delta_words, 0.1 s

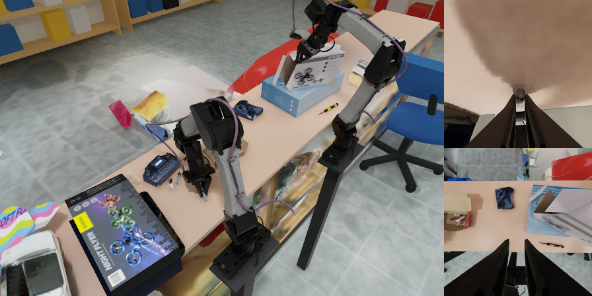R 315 553 1166, -35 88 31, 68 1 73, 23. L -67 841 713, 17 93 -31, 88 0 48, 13. Camera 857, 0 66 75, 100 0 0

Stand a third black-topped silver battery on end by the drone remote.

R right 0 L left 9 up 26 away 6 tipaway 4 ccw 4 tipleft 7 close 13
